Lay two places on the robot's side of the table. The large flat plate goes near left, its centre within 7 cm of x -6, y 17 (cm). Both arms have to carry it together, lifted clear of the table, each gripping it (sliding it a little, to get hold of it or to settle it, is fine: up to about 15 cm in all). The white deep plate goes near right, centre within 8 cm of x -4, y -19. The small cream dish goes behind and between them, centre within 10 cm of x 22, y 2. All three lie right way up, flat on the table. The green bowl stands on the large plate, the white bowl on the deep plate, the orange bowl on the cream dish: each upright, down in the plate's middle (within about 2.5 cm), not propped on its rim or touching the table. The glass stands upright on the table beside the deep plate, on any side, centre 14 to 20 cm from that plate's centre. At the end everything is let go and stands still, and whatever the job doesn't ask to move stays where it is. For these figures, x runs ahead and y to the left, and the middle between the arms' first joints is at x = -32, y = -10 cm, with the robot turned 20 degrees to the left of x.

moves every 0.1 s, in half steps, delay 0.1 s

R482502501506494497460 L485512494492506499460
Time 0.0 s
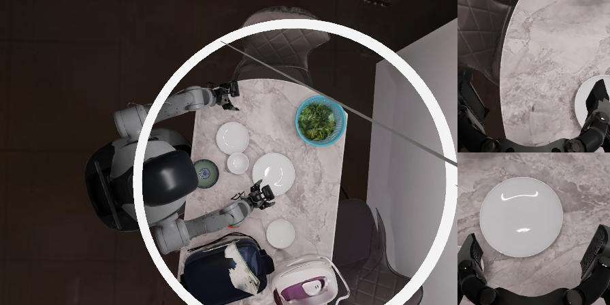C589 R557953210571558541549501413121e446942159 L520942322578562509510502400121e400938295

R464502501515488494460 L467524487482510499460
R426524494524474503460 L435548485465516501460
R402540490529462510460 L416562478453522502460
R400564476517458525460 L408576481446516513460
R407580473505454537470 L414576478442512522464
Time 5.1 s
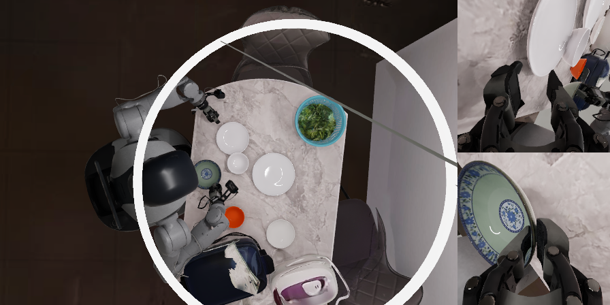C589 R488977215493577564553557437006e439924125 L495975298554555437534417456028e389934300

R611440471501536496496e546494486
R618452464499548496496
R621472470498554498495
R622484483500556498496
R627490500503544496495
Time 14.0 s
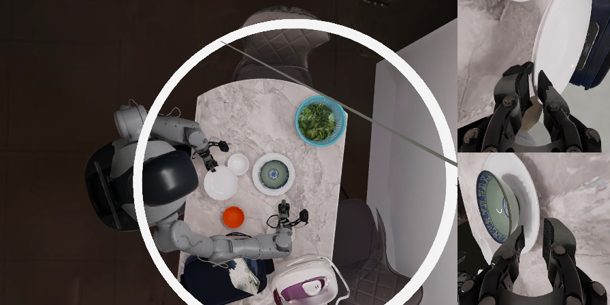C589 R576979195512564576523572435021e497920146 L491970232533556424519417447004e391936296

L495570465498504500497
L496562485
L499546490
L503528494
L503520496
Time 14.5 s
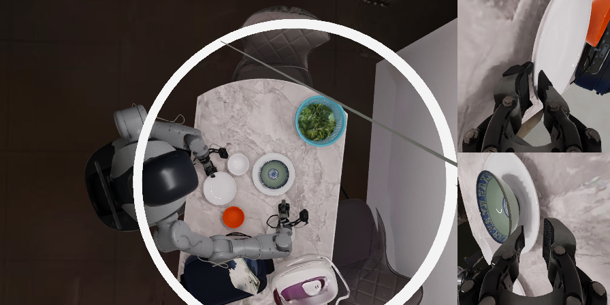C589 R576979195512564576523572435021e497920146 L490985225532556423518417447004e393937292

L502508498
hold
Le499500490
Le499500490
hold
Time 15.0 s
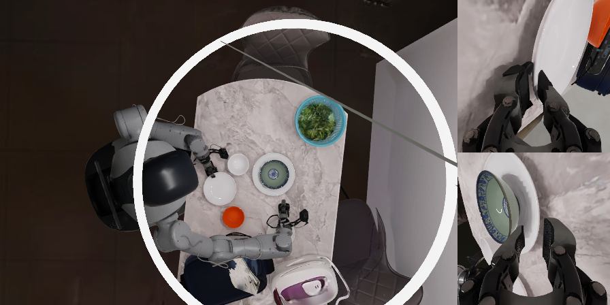C589 R576979195512564576523572435021e497920146 L491986225532556423518417447004e394937291

hold
hold
L500502500500500500516
L498500500502500500516
L492488513502500500512
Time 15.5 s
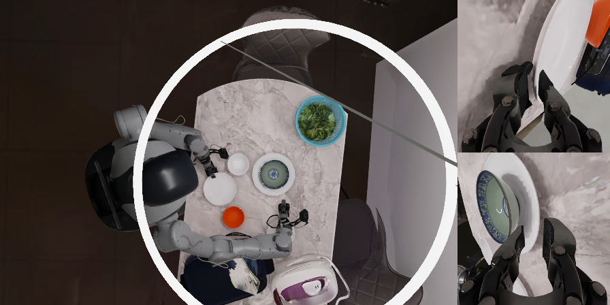C589 R576979195512564576523572435021e497920146 L491986225532556423518417447011e393937291

L486476526
L482464540
L481454546
L515440551504488499500
L547434553507476495500
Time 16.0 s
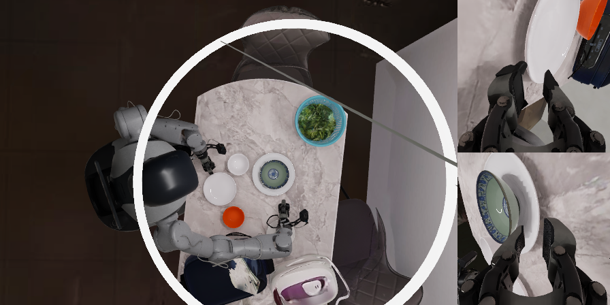C589 R576979195512564576523572435021e497920146 L488977232533556424519417447018e390936294

L586438550509472493500
L606454551511472495500
L623458547511488495500
L625464542510502499500
L633472543510508499500e647502518
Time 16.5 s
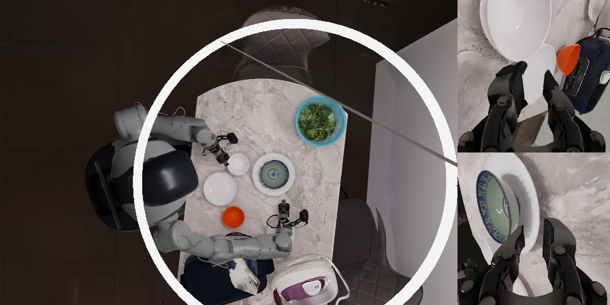C589 R576979195512564576523572435021e497920146 L510965244545561435526421444018e402938294

L635478543508510497500e645488516
L631502547511500493500
L626522550512488489500
L605544545512480489500
L587552544512474488500
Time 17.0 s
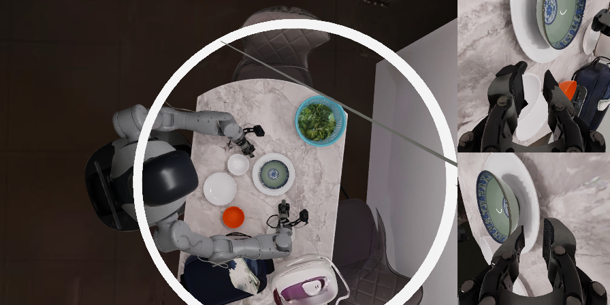C589 R576979195512564576523572435021e497920146 L542965254550564441522425438018e431936296

L556544530509480491500
L536532519505486495500
L519514511503492496500
L505506505
hold
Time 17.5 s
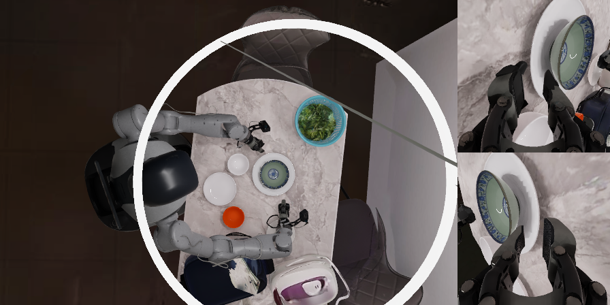C589 R576979195512564576523572435021e497920146 L553973260561563452526427437018e435935292

L501502504
L501502504
L501502504
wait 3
R494516513500500500509 L506516487500500500512
R490530527500498498509 L514532474500500502512
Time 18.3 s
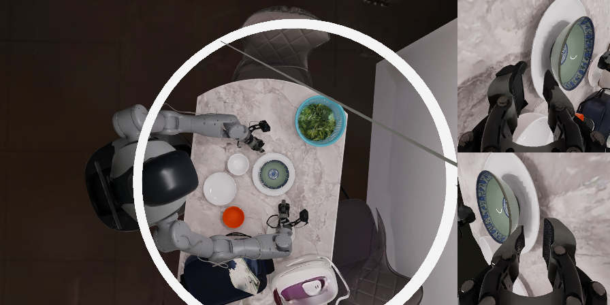C589 R577980195513564576523572435023e497920147 L554973260561563453526427437020e435934291

R482544542500498500506 L518542460500502502507
R481548548 L520544454
R482544544 L516540460
R485536536 L513532465
R491518521 L507516481
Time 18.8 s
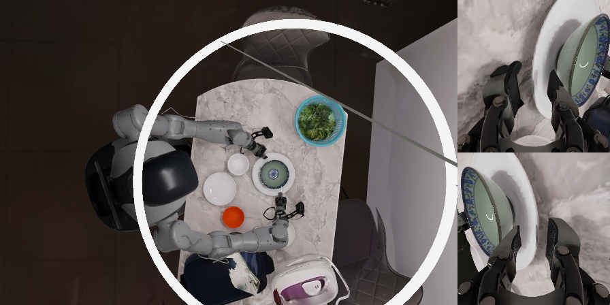C589 R574989204513564575524572435030e495923150 L558984252561564453527427437029e441932286

R494506511 L501504490
R499502504
L501498496
R499500504 L501498496
R499498504 L501498496
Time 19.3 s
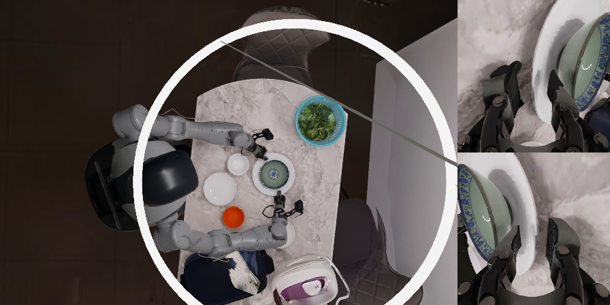C589 R573991205513564576524572435030e495924151 L559985251561564453527427437029e442932285

R499498504 L499500496
R499500504 L499500496
L499500496
L499500496
L499500496
L499500496
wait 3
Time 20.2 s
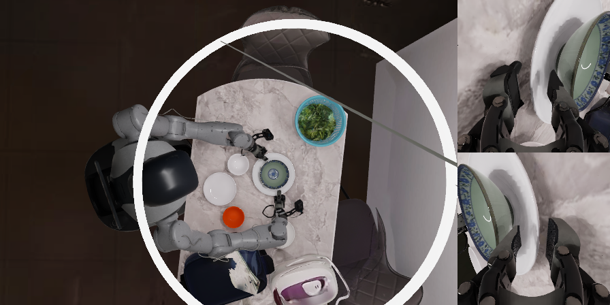C589 R573991206513564576524572435030e495924152 L559985250560564452526427437029e442932285

hold
R500500500500500500470 L500500500500500500471
R500500500500500500470 L500500500500500500471
R500500500500500500483 L500500500500500500483
R500498502500498500495 L500498498498500500495
R500498502500498500495 L500498498498500500495
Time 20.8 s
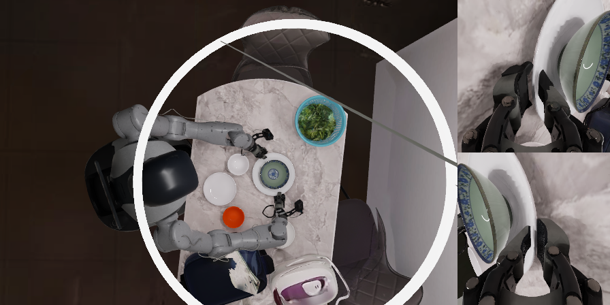C589 R573991206513564575524572435007e495924152 L559985250560564453527428436006e442932285

R500498502500500500495 L500498498500500500495
R499484506 L500482498
R497468510 L500464500498502500494
R500458514 L503456505
R503456519 L505456509
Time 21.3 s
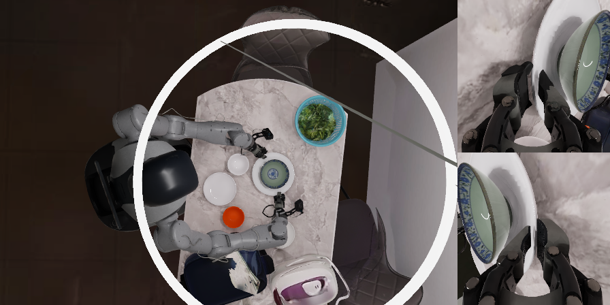C589 R572988206512565575523571434006e494924151 L558982251560564452527428437006e441932286

R502472514 L503470505
R503486508 L504484499
R499494506 L501492494
R499494506 L503494494
R501494506 L503492494
R501494506 L503492494
R501494506 L503492494
R501494506 L503492494
R498476518502496498495 L495474505498496498495
R496460530502492498495 L488458514498494498495
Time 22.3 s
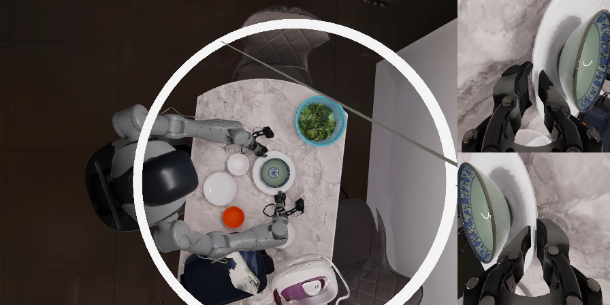C589 R572984208512565575523571434006e494924150 L558978253560564452528427437006e440933287

R487442553504484499495 L469442532498488498495
R478434572504480499495 L451432546500482498495
R465444590502474498495 L431446557501476496495
R456460597502470498495e522488517 L419462559501474496495
R448478598502468498495e523486521 L409482556498472498495
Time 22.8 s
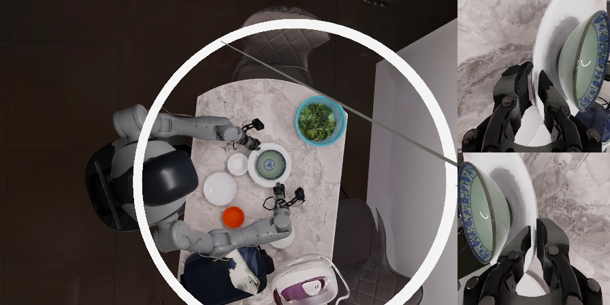C589 R567973221500565576533572439006e496923153 L546966264567564463537427442006e425937288

R444486595502468498495 L408490552498472498495
R438490594502470500495 L404494551500474500495
R432492596502470500495 L402494551500474500495e392488453
R426490595502472498495 L400494549500476498495e391478442
R423490590502472498495e511494524 L401494547498476500495
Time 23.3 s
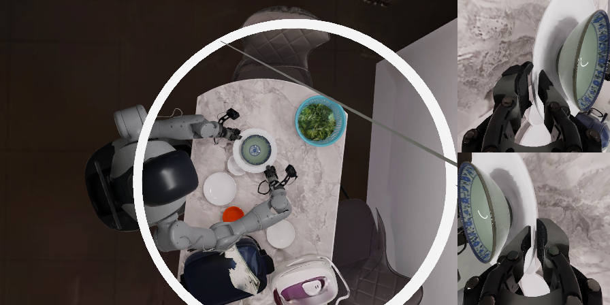C589 R553971242482565574547572449006e500922161 L522964278575564480549427452006e397937282

R419492586502474500495e510494518 L399494542498478500495
R416492581502476500496 L400494539498478500495
R416498579502476500495 L402500539498480500495
R416502579502478500496 L406506539498480500495e419434446
R426522570502480500496e503500535 L419526533500484500495e438440449
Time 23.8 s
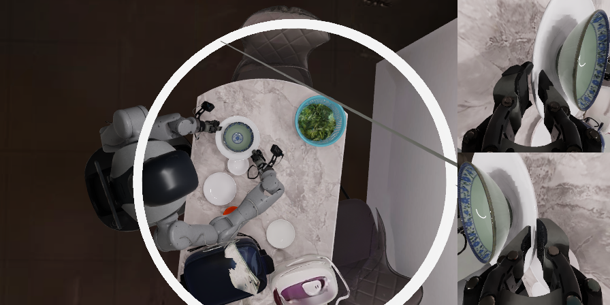C589 R534971260468565569556572459006e501923168 L497964289577563495558427463006e373926271

R437538564502482500496e503496537 L433542529500484500495
R451556548500486500495 L451560519498488500495
R462562543502488500495 L463566517498492500495
R469560536502490502495 L474562515498494500495
R474554531502492502495 L480558513500494500495
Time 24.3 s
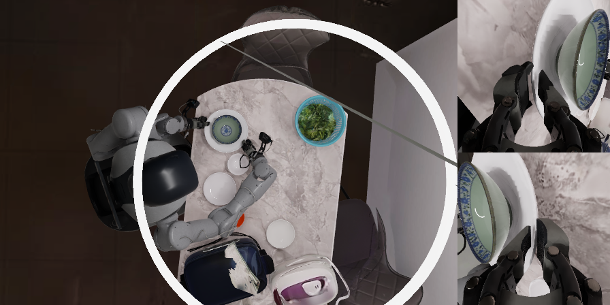C589 R524984271460565565561572466006e500923177 L482978295577563503561427470006e364917263

R483534522 L491538507
R490520513 L500524502e500508514
R491512507 L504512499e500506516
R490508501 L503506494
R490506501 L503502494
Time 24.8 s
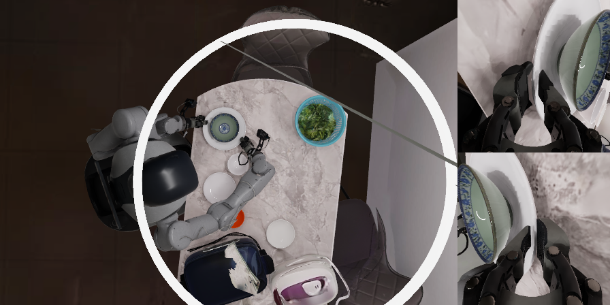C589 R522991274459564565562572469007e500923184 L480985297577563506562427471006e364917264

R490506501 L503502494
R490506501 L503502494
R490506501 L503502494
R490506501 L503502494
R490506501 L503502494
R494504501500498500516 L501500496498500500516
R500500502500498500516 L500500498500500500516
R510484497500500500512 L489486505500500500513
R524470489 L474472511
R535452481 L462456515
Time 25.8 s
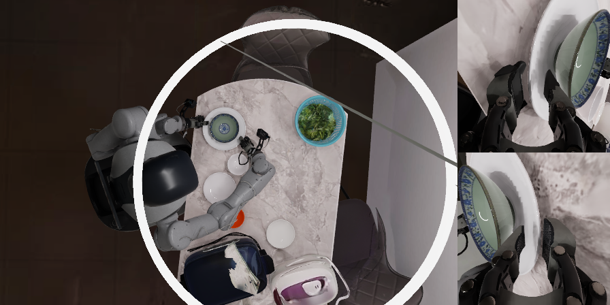C589 R523989274458564565562572469021e500922183 L479983297578563506561426472021e363916264

R542440476 L457444516
R542420461509500491500 L492430531504512486500
R536408444518498486500 L526422546506524473500
R532440403516488470500e508488382 L541430566508532471500
R530476375510478455500e500480367 L546438577510538469500
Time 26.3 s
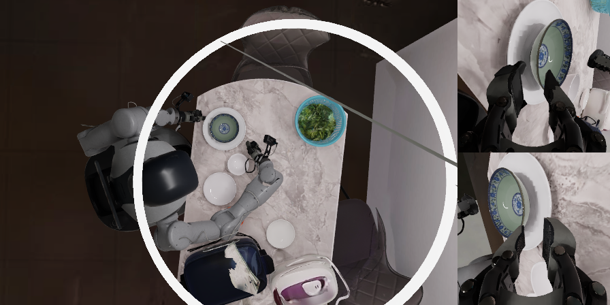C589 R531971266461561569568570477021e503920171 L478966303586552496547419465021e357911270

R524512370497476451500 L531458569509528477500
R520528386491478452500 L513474552506516485500
R509526420493484467500 L505488525503506492500
R504520444495490479500 L500500514
R502510472497496490500 L499502504
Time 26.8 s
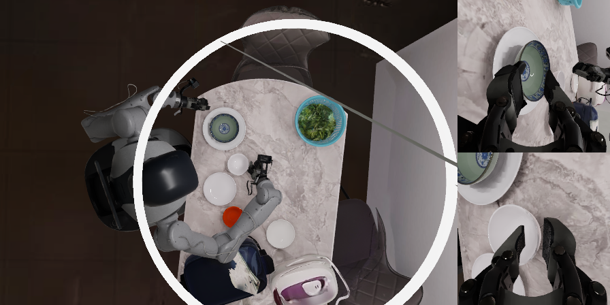C589 R538974241474573562591540492021e501916149 L483957314591538482526415455021e359917284

R500504488 L499502504
R501502496 L499502504
R501502496 L499502504
R501502496 L499502504
R501502496
R503502496
R503502494
R503502496
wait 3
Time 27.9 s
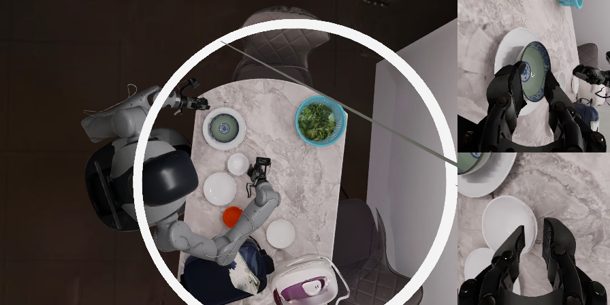C589 R538975239475575562593537492021e500916146 L483958314591538482527415454021e359917284

R496520497500500500512
R490538499500500500512
R480552501500500502507
R475554505
R477548503
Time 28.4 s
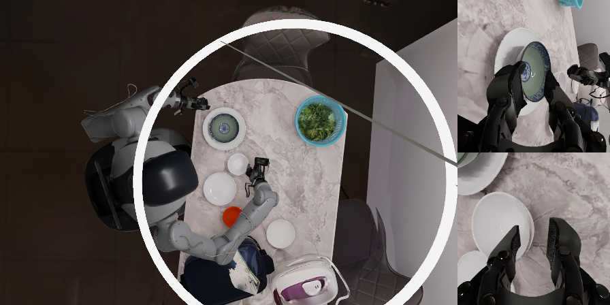C589 R536982239476575562593537492032e499918147 L483958314591538482527415454021e359917284

R481540503
R490522503
R494508503
hold
hold
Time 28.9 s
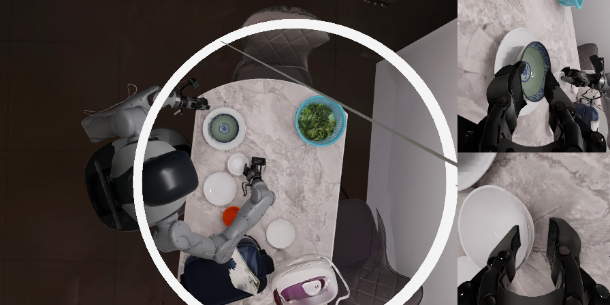C589 R534988239475575562592537492032e497920147 L483958314591538482527415454021e359917284

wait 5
R500500500500500500468
R500500500500500500468
R500500500500500500481
R498500500
R498500498
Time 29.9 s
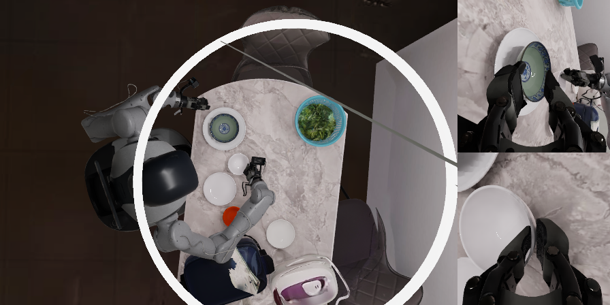C589 R534988239475574562592537492005e497920147 L483958314591538482527415454021e359917284

R500500498
R498486500
R498470502
R500458502
R504456501
R504474499
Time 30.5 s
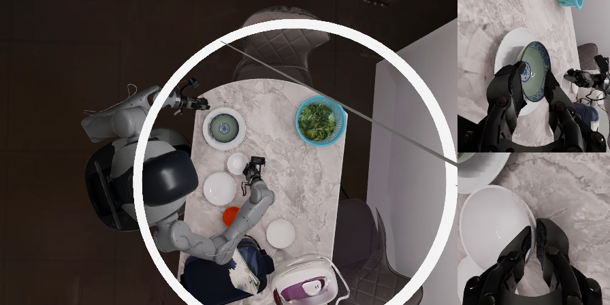C589 R532983239474575561592538492005e497919146 L483958314591538482527415454021e359917284

R504488501
R504496499
R502496500
R502496500
R502496500
R502496500
R502496500
R502496500
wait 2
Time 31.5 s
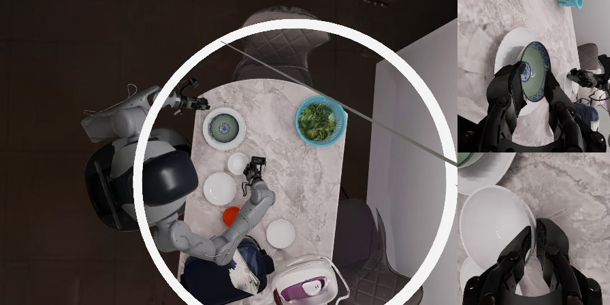C589 R533981240475575562592537492005e498918145 L483958314591538482527415454021e359917284

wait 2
R493484493498498498496
R488468486
R465464459500490500496
R443472433500484500496
R432492410498482500496
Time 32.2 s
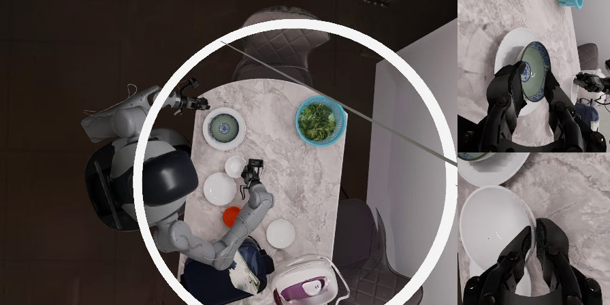C589 R528975235472574561593537498005e496916139 L483958314591538482527415454021e359917284

R427502399498480500496
R433518400498484502496
R443526405498486502496
R459548432496490499496
R472564454496494499496
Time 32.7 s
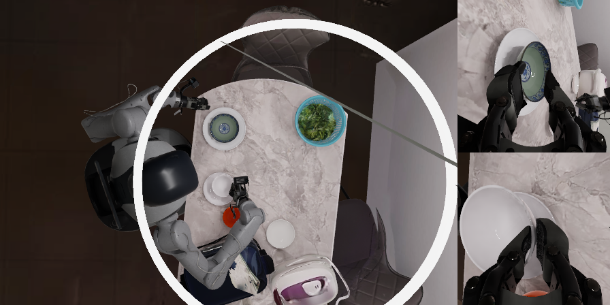C589 R513977213463575556592536512005e488907122 L483958314591538482527415454021e359917284

R481554479
R489540488
R494518501
R494508501
R496504501
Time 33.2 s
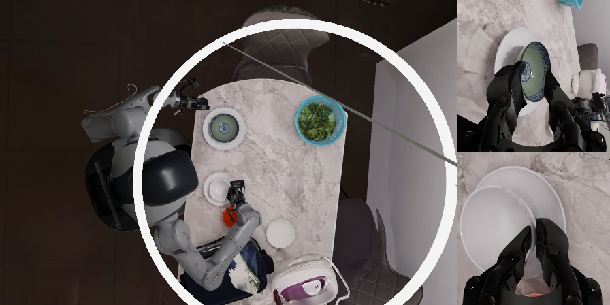C589 R510986208462575554592536513005e485908121 L483958314591538482527415454021e359917284

R498502502
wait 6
R498500500500500500517
R498500500500500498517
R506482501500500498513
R514466498
R527444498
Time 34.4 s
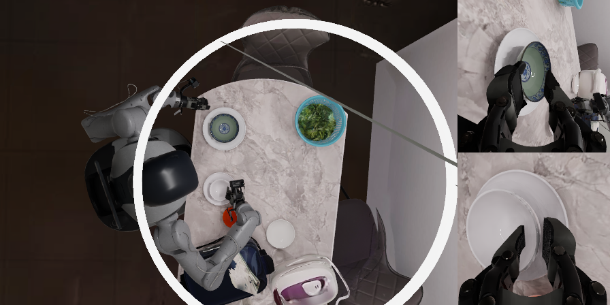C589 R510984209462575554592537514021e485907120 L483958314591538482527415454021e359917284

R531430496
R558456460492506471500
R583488423485512445500
R581508398480516441500
R575514395476518442500
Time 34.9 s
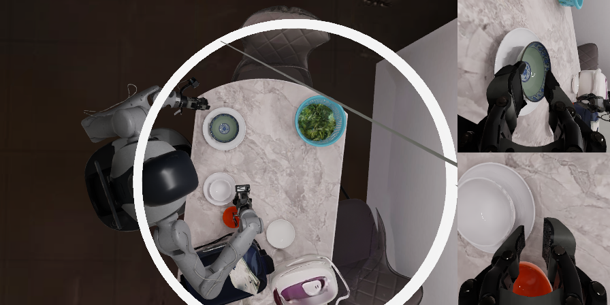C589 R526974200486584552599513506021e484898114 L483958314591538482527415454021e359917284

R571516399467522449500
R568514404462524452500
R562512416461528458500
R553514421461534462500
R544516431465538465500
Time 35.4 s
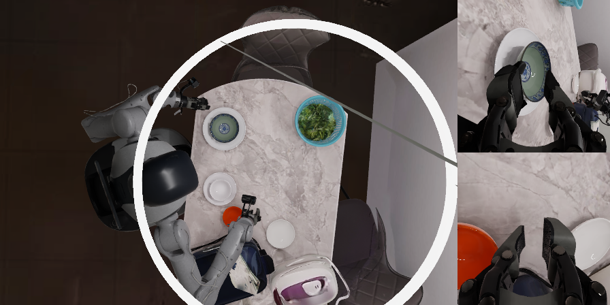C589 R547975174537591520593465486021e479887108 L483958314591538482527415454021e359917284

R533520438468538465500
R526522445472536470500
R519526448473536474500
R513520463482528481500
R507516481489518488500
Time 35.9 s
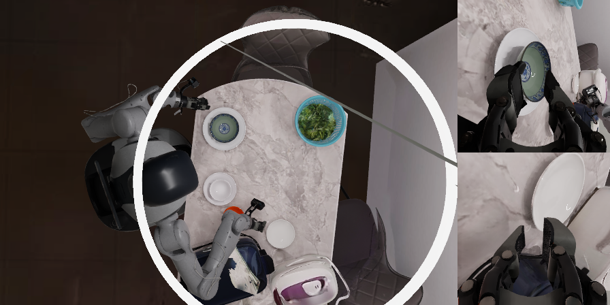C589 R554977157562576478571435472021e480900113 L483958314591538482527415454021e359917284

R507506491495508493500
R502504500
hold
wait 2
R513516492498500500508
R526532485498500500508
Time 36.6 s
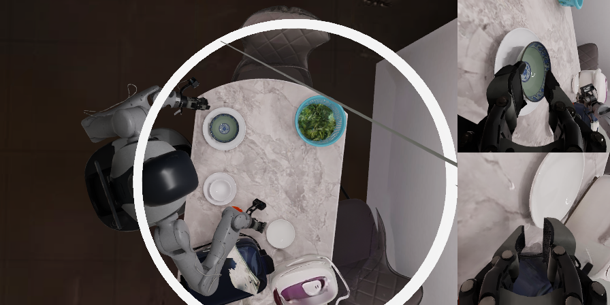C589 R556979155563572472566431471022e480905116 L483958314591538482527415454021e359917284

R535542481500500502505
R539546481
R535540481
R526534485
R515518492
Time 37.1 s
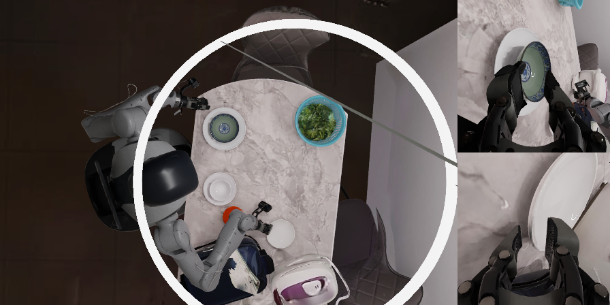C589 R564988151563573473567432471028e481909119 L483958314591538482527415454021e359917284

R504506499
hold
hold
hold
hold
R500500500498500500472
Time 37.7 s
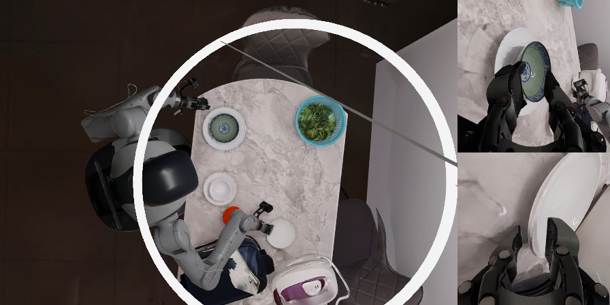C589 R565990150563573472567432471028e481910120 L483958314591538482527415454021e359917284

R500500500498500500472
R500500500500500500485
R500500498500500500492
R500500498500500500492
R500500498500500500492
R500484500
R500468500
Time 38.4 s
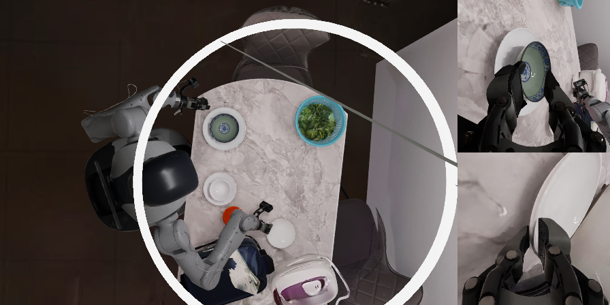C589 R565990150562573472567432471010e481910120 L483958314591538482527415454021e359917284

R504458501
R506456499
R504472499
R505486497
R502496498
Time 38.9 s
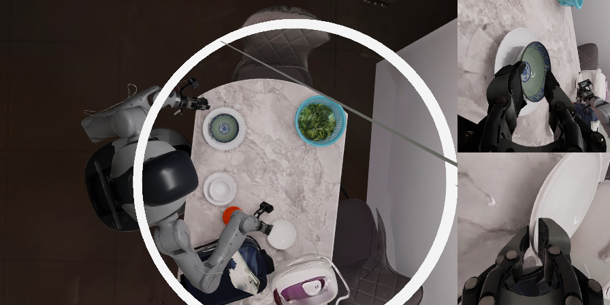C589 R565983151562573472567432471010e482907118 L483958314591538482527415454021e359917284

R502496498
R502496498
R502496498
R502496498
R502496500
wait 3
R498486516500494498492
R493476533500488498492
R480476570500474500492
R470482599500460500492
R465492622502452500492
